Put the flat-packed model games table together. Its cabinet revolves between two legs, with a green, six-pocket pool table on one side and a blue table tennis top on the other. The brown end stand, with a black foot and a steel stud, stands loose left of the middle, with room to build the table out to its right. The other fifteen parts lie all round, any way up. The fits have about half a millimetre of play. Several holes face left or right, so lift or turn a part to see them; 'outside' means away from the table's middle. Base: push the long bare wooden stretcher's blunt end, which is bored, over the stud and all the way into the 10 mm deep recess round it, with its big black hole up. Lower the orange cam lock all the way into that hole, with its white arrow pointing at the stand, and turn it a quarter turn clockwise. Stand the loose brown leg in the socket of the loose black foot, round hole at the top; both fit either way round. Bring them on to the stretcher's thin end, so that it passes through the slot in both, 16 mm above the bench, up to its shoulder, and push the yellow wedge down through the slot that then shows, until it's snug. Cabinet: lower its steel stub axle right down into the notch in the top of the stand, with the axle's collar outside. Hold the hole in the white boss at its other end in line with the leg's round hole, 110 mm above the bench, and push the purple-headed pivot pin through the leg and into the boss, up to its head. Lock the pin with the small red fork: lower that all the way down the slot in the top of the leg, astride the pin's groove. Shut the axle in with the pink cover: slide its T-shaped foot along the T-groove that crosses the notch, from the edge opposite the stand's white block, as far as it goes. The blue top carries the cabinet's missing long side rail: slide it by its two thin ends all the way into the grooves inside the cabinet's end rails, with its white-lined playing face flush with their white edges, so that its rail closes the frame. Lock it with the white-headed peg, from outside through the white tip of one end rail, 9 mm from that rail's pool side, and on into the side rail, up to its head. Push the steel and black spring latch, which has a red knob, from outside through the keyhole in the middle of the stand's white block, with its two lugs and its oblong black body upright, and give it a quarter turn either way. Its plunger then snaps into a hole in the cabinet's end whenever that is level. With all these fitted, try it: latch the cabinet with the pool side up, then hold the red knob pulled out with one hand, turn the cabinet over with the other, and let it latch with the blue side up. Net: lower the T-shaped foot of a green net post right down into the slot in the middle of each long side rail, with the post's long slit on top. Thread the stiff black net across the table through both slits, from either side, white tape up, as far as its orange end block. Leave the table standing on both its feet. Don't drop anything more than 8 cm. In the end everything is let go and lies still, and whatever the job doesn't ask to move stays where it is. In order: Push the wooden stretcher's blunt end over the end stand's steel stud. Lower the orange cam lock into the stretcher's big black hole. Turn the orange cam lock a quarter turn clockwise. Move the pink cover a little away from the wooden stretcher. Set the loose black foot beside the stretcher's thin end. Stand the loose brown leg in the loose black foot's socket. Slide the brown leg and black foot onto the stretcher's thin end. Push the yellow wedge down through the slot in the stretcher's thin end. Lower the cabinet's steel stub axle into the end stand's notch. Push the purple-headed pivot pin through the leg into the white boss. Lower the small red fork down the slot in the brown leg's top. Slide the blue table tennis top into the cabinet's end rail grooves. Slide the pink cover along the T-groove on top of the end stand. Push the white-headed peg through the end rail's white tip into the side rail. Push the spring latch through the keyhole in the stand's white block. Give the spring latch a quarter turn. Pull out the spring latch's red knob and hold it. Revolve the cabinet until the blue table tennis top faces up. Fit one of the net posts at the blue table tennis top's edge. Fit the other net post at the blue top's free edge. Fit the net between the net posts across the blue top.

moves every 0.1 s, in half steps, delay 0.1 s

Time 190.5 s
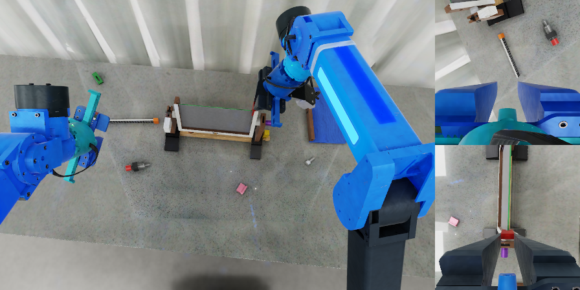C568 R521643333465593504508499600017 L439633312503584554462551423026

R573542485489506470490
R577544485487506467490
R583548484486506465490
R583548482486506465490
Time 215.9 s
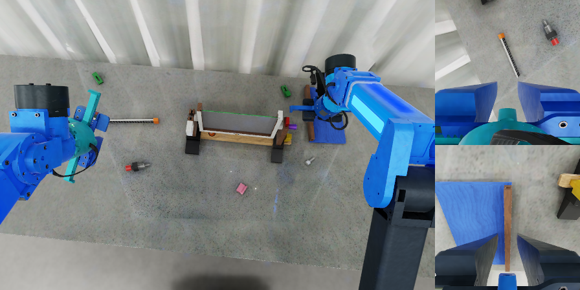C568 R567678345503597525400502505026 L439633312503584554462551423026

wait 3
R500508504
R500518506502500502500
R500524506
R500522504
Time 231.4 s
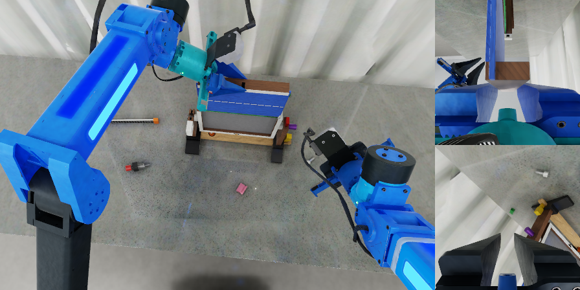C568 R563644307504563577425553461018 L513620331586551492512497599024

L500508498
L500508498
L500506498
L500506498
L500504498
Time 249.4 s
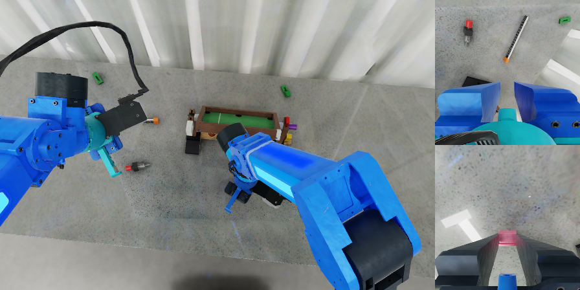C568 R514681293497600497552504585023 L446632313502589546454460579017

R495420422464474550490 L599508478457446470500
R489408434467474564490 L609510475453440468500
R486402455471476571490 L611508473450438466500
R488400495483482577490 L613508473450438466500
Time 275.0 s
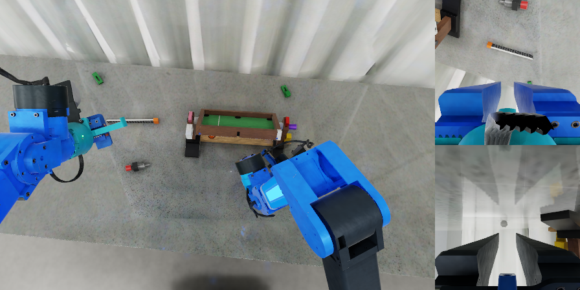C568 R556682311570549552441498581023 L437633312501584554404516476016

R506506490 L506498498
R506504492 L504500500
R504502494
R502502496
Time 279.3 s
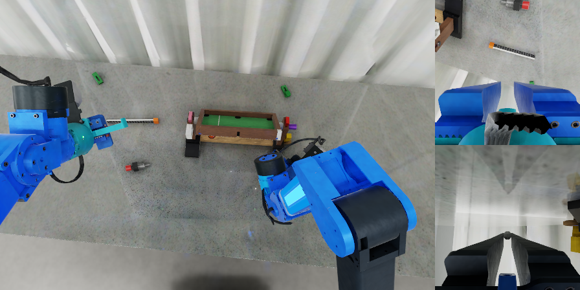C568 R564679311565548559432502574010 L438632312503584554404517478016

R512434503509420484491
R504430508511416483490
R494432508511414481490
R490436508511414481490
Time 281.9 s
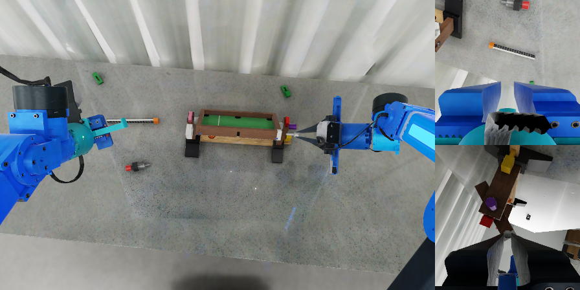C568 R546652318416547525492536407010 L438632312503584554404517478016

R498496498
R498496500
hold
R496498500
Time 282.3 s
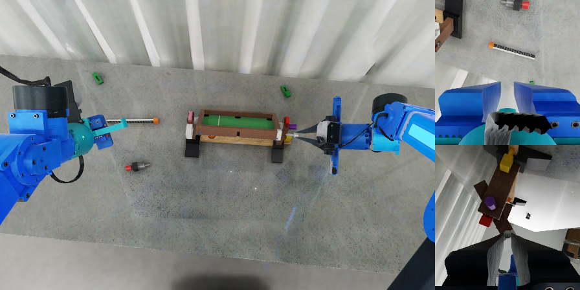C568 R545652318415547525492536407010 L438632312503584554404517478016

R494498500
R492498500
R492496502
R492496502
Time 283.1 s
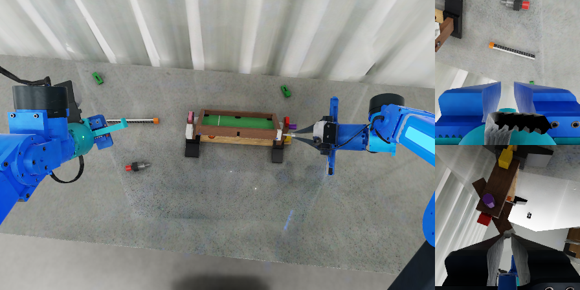C568 R544652318415546526491536407010 L438632312503584554404517478016

hold
hold
hold
hold
hold
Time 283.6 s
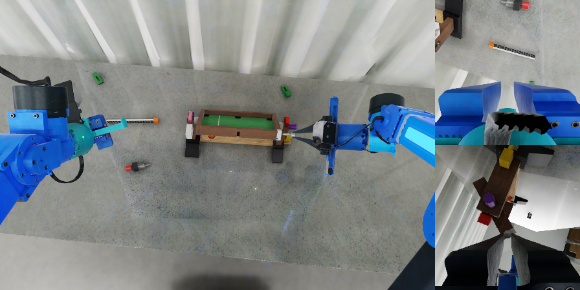C568 R543652318415546526491536407010 L438632312503584554404517478016

hold
R498500502
R492500502504500500491
R490500500
R490498502506502500491
R496498502
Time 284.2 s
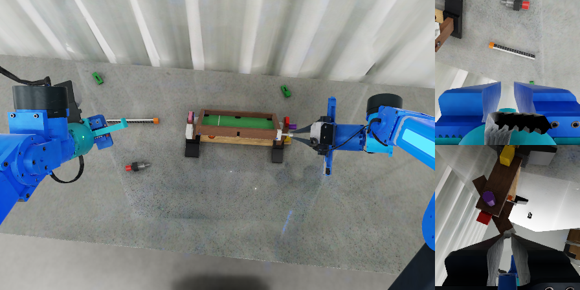C568 R542652318415546527491538408010 L438632312503584554404517478016

R498500504
hold
hold
hold
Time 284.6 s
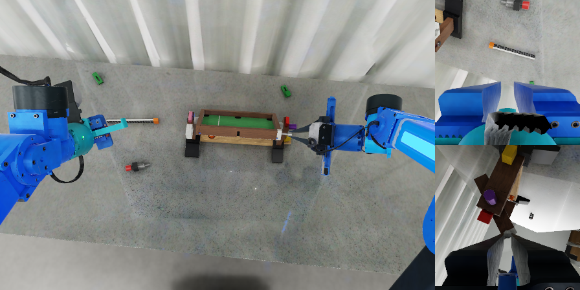C568 R541651319416546528490539408010 L438632312503584554404517478016

hold
R494500500
R488500501
R484500503
R486500503
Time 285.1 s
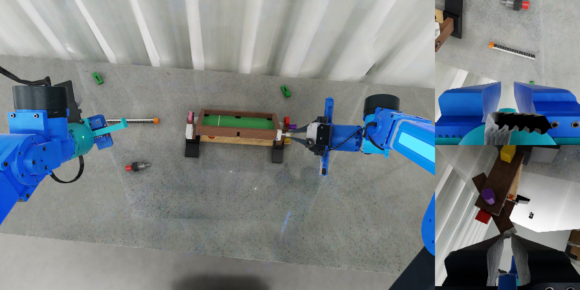C568 R540652318415545528490539408010 L438632312503584554404517478016

R492500502
R492500502
R488500503500498498490
R492500502
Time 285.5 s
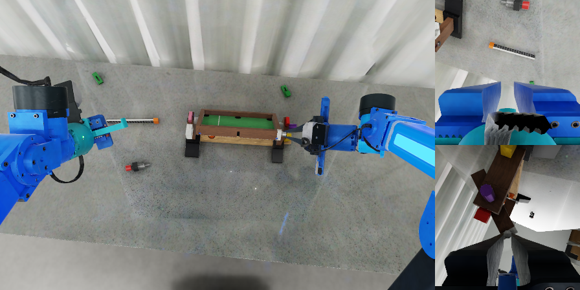C568 R537651319415545528491539408010 L438632312503584554404517478016

hold
hold
hold
hold
R498500500502500500514
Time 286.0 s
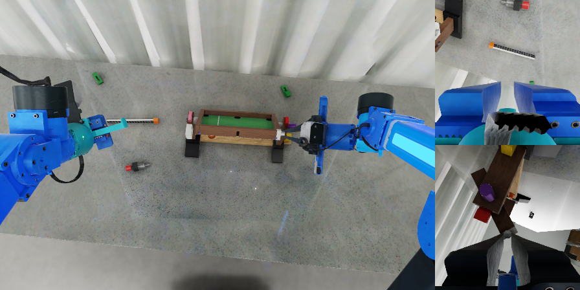C568 R537651319415546528491539408010 L438632312503584554404517478016

R498500500502500500509
R500500500500500500507
hold
hold
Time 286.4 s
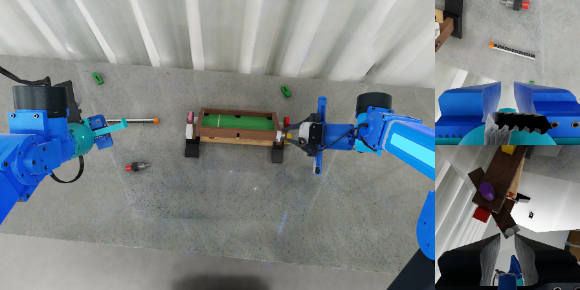C568 R537651319415546527492539408019 L438632312503584554404517478016

hold
hold
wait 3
R518490495 L485504489504506498514
R536482488 L471510479506514498514
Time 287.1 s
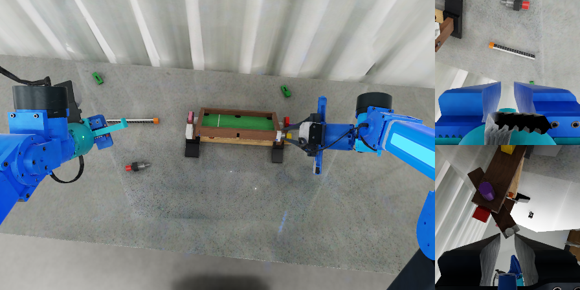C568 R537651319415546527491539408019 L438633311503584554404517479019

R545480482499504484500 L453516468512524497508
R543482478499508470500 L446518464516532497500
R545490474500522450500 L434526453520544497500
R551498472499536438500 L428532445526554497500
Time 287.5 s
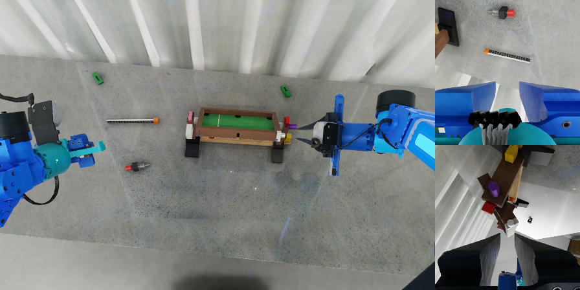C568 R545647316423555532492541409019 L427637304513581558403521492030

R557500479505552438500 L429544443530566497500
R557498483514560443500 L436550447536574496500
R556496488522566457500 L462560460538578494500
R556490492528568465500 L483562475540578492500
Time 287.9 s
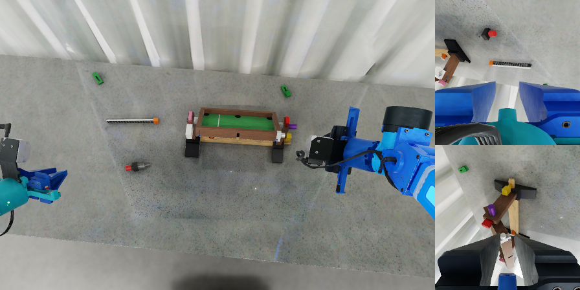C568 R554646309461576552482549415019 L412648294539570560408525530030

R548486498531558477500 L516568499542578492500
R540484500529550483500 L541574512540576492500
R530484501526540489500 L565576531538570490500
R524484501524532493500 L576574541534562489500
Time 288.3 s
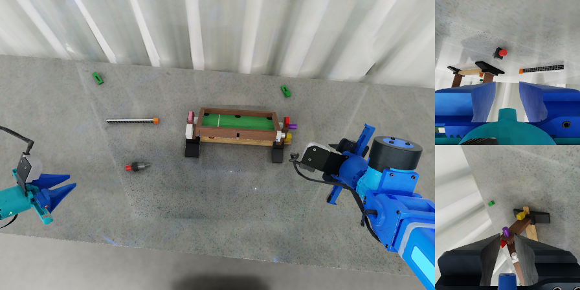C568 R561645306496569573464567435019 L415666296571554546439515578030

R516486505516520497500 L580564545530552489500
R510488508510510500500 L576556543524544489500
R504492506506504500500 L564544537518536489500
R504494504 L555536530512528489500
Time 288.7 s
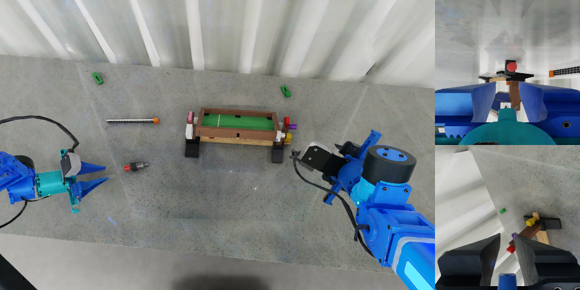C568 R563644307502564576460571442019 L429679305585545528467502595030

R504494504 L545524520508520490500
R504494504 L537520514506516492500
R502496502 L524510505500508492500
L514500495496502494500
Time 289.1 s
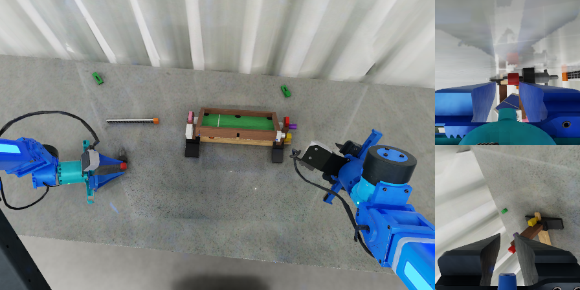C568 R563644307503564577460571443019 L434683309588541522478496597030

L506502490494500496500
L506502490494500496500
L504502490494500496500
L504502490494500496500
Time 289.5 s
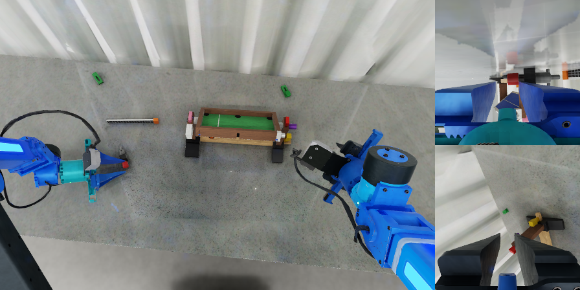C568 R563644307503563577460572443019 L435683309589540522478496597030

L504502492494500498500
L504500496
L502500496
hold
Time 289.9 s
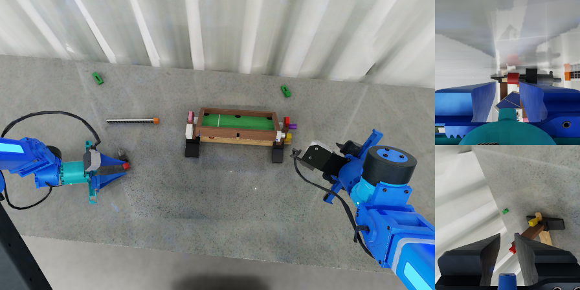C568 R563644307503563577460572443019 L435684309589539521478498597030

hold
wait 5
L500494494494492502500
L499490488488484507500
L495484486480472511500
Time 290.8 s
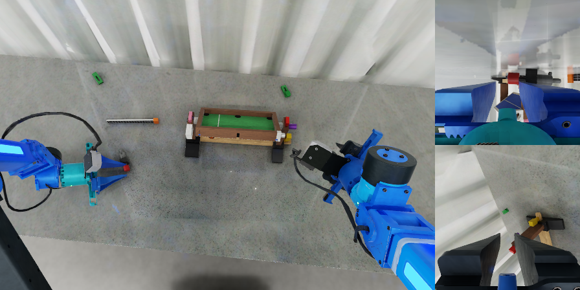C568 R563644307503563577460572443019 L436683306589541521476502597030

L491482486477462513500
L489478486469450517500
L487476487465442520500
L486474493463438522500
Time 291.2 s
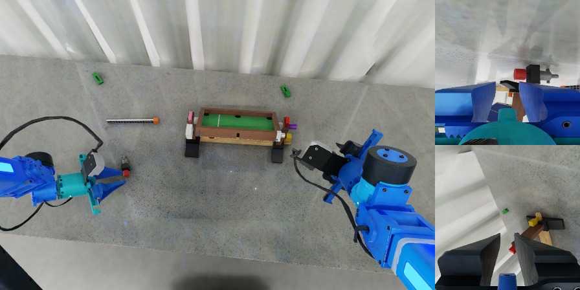C568 R563644307503563577460572443019 L436679300574559533448518583030

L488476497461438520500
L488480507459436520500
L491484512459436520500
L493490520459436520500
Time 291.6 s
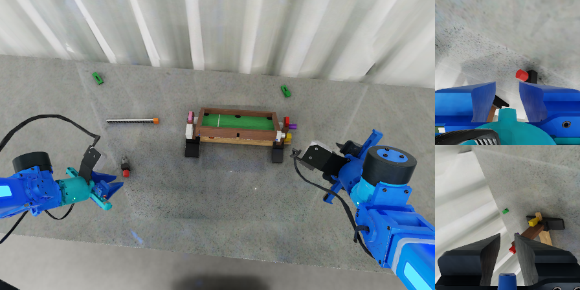C568 R563644307503563577460572443019 L435676298553576537421527556030

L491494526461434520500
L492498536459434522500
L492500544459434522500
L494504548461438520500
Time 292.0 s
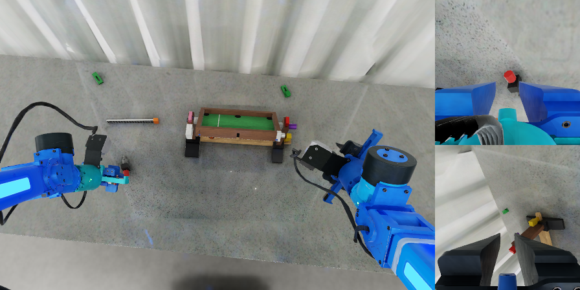C568 R563644307503563577460572443019 L434676302525592528404522514030

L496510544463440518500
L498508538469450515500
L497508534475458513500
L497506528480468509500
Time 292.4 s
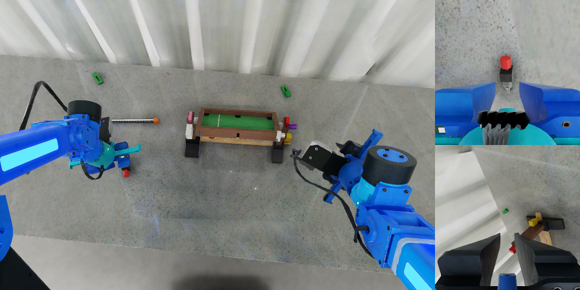C568 R563644307503563577460572443019 L433678310505599509404507475030

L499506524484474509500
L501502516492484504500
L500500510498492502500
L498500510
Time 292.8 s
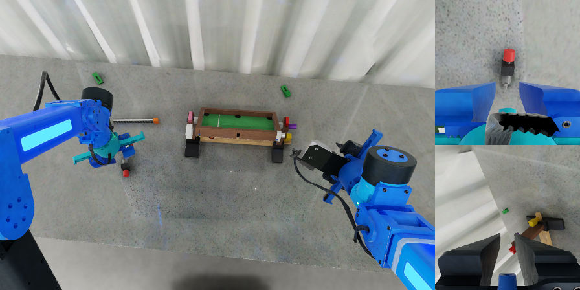C568 R563644307503563577460572443019 L433678312501600501407501464030

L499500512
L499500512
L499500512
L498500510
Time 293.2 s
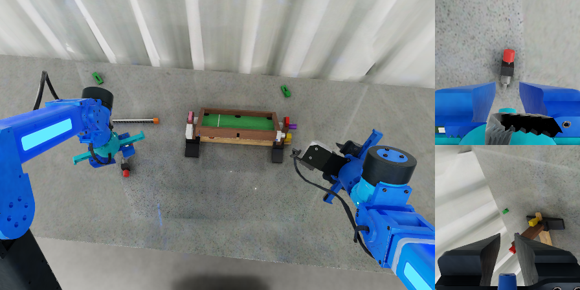C568 R563644307503563577460572443019 L433678312500600501407501463030

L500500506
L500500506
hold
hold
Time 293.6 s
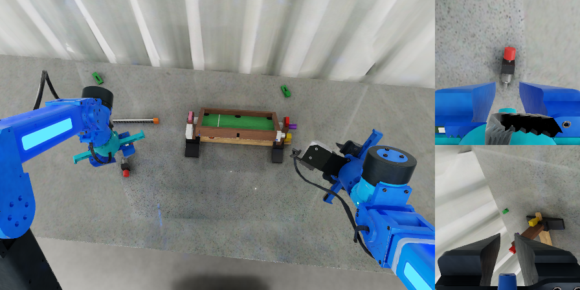C568 R563644307503563577460572443019 L433678313500600502407501463030

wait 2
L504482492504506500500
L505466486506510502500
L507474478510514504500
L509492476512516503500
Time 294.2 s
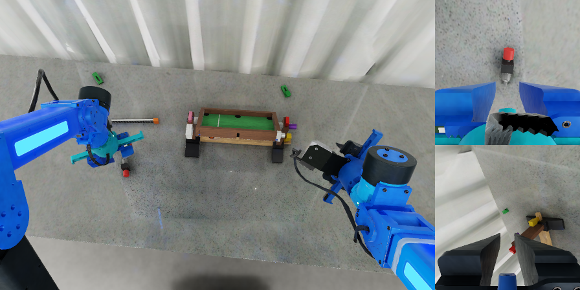C568 R563644307503563577460572443019 L433675312500600505406502466030

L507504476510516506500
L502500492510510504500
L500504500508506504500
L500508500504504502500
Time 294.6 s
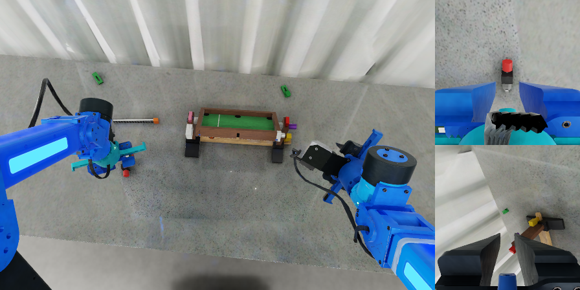C568 R563644307503563577460572443019 L435676308499599510404502473030

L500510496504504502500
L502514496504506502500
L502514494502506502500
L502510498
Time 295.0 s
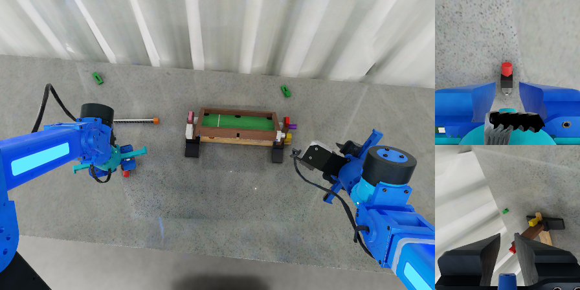C568 R563644307503563577460572443019 L435678307499599512403502475030

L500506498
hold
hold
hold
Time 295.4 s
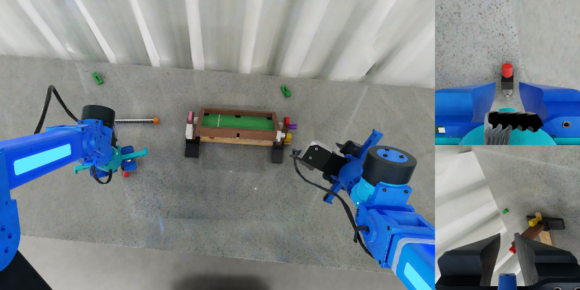C568 R563644307503563577460572443019 L435679307499599513403502476030

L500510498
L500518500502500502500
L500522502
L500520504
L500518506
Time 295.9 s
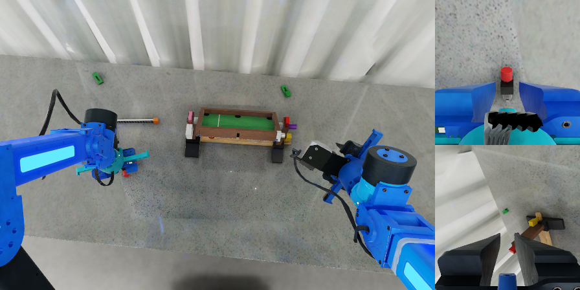C568 R563644307503563577460572443019 L435682307498599513403501477030

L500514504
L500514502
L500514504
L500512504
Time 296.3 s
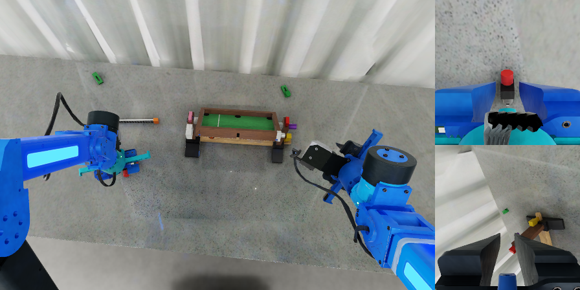C568 R563644307503563577460572443019 L435685307498599513403501477030

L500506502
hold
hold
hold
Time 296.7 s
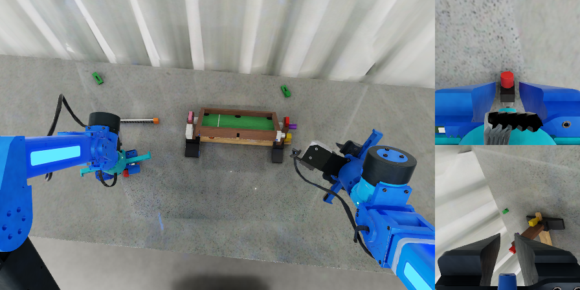C568 R563644307503563577460572443019 L435686307498599513403501477030

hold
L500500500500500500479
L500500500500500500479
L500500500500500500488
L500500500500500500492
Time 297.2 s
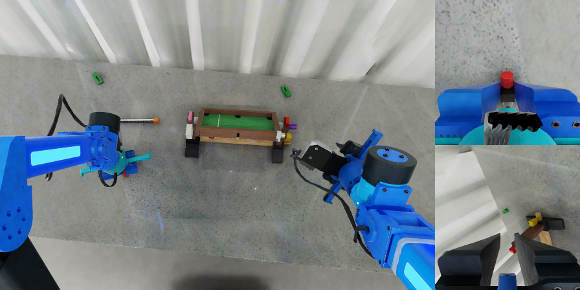C568 R563644307503563577460572443019 L435686307498599513403501477018

L500500500500500500492
L500500500500500500492
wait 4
L500480500
L500460500
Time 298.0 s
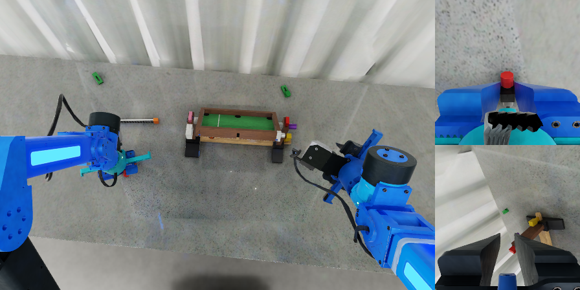C568 R563644307503563577460572443019 L435686307498599513403501477018

L508450506500514500490
L515454511498528500490
L531466515496554498490
L541472518494572496490
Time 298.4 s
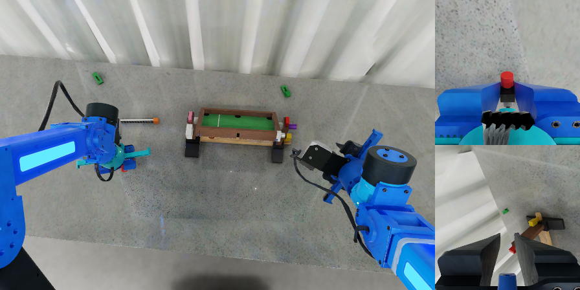C568 R563644307503563577460572443019 L437678310499599513400500492018

L549474522496582494490
L549476520496584494490
L549476520498584494490
L551476520498586494490
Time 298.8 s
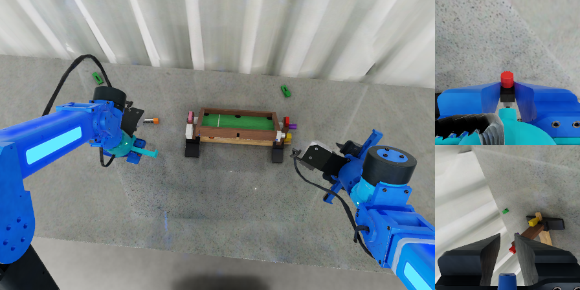C568 R563644307503563577460572443019 L445673315507599510409502541018

L551476520500586492490
L551476518500586492490
L551476516502586490490
L551476516504584490490
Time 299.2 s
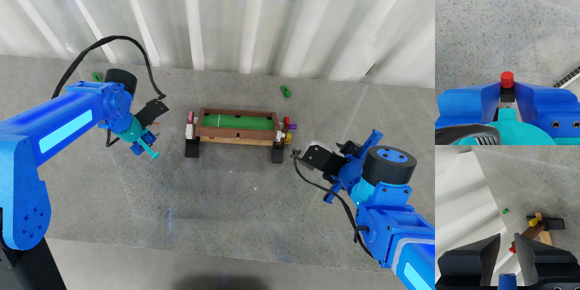C568 R563644307503563577460572443019 L453669321513599507437503577018

L551476516503582488490
L549476514503578488490
L542480508503566488490
L536484504501556488490
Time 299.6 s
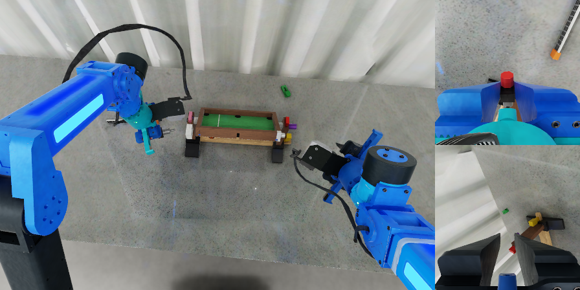C568 R563644307503563577460572443019 L460665326519598503480501598018

L530488503502544490490
L526490499500538490490
L520494495498522492490
L514496491496510492490
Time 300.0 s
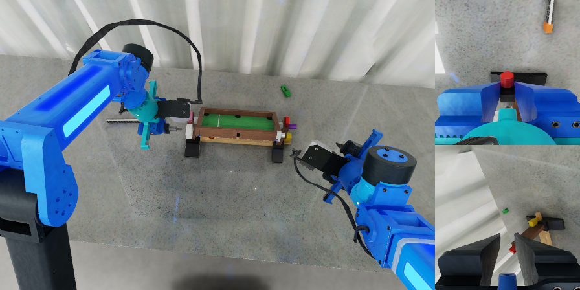C568 R563644307503563577460572443019 L465663328523597499508499600018

L510498492496504494490
L510498494496502494490
L508498494496502494490
L508498492496502494490
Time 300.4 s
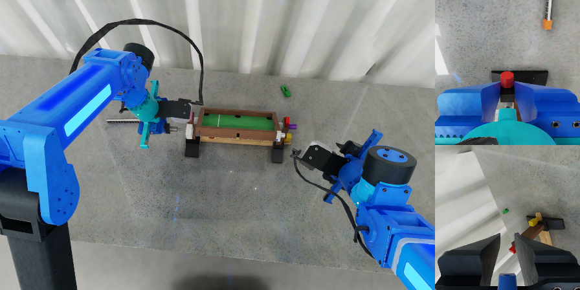C568 R563644307503563577460572443019 L465662328523597499509499600018

L506498494
L504500498
hold
hold
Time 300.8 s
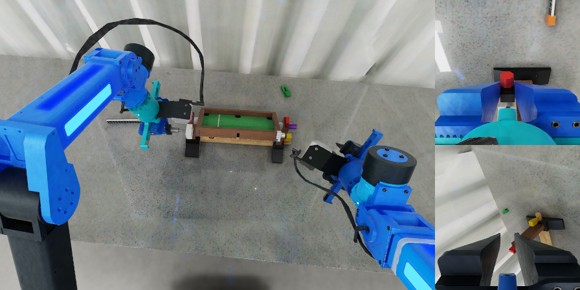C568 R563644307503563577460572443019 L466662327525597497510501600018

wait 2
L506500500
L512500499500502498490
L512500499
L514500497500502498490
L514500497500504498490
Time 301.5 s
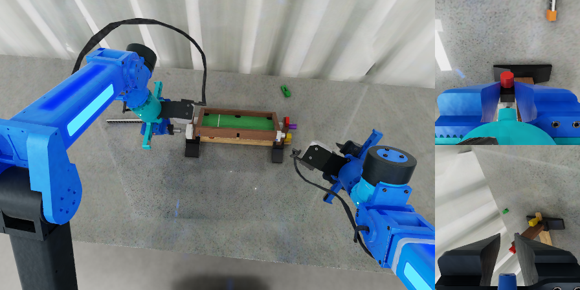C568 R563644307503563577460572443019 L467662327526597497511501599018

L512500497
L514500499
L514502499500504498490
L512502497
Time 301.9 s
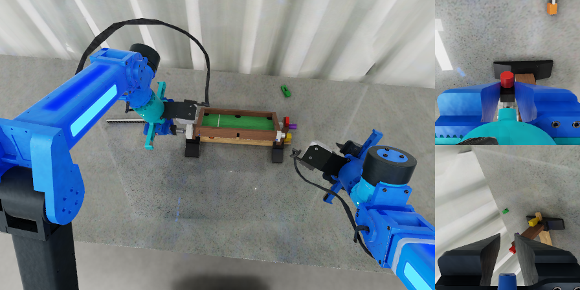C568 R563644307503563577460572443019 L469662327527596496512500599018

L506500498
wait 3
L506500500
L510500500
L512500499498500500490
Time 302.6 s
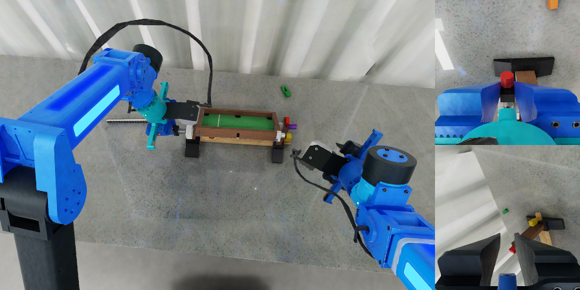C568 R563644307503563577460572443019 L471662326527596496514500599018

L512500499
L510500498
L504500498
hold
